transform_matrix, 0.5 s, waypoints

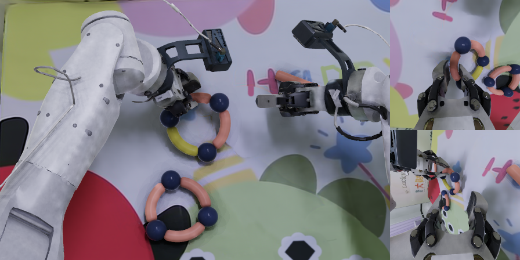R 501 -121 115, 24 77 -59, 31 -64 -70, 56. L 532 10 61, 5 -46 -89, -97 -23 7, 20. Camera 133 23 1036, 33 -2 -94, -5 -100 0
right matrix: 0.920 0.313 0.236 0.501 0.020 -0.638 0.770 -0.121 0.391 -0.704 -0.593 0.115; gripper: 0.056
left matrix: 0.237 -0.970 0.051 0.532 -0.856 -0.234 -0.460 0.010 0.458 0.066 -0.886 0.061; gripper: 0.020

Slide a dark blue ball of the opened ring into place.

right matrix: 0.960 0.265 0.093 0.509 0.062 -0.521 0.851 -0.090 0.274 -0.811 -0.517 0.091; gripper: 0.055
left matrix: 0.067 -0.998 0.014 0.535 -0.900 -0.066 -0.430 0.023 0.430 0.017 -0.903 0.059; gripper: 0.000
